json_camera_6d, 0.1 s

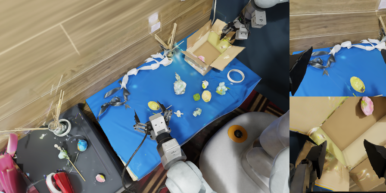R 435 -307 922, -10 27 96, -99 -5 -9, 53. L 4 36 673, -36 -66 65, 92 -37 13, 92. Camera 897, -6 -44 -90
{"right": {"position": [0.435, -0.307, 0.922], "rotation": [-0.028, 0.962, -0.271, -0.995, -0.054, -0.089], "gripper": 0.053}, "left": {"position": [0.004, 0.036, 0.673], "rotation": [-0.161, -0.647, -0.746, 0.919, -0.374, 0.125], "gripper": 0.092}}

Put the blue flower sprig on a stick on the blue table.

{"right": {"position": [0.465, -0.316, 0.907], "rotation": [-0.027, 0.974, -0.224, -0.993, -0.051, -0.102], "gripper": 0.054}, "left": {"position": [0.004, 0.036, 0.673], "rotation": [-0.161, -0.647, -0.746, 0.919, -0.374, 0.125], "gripper": 0.092}}
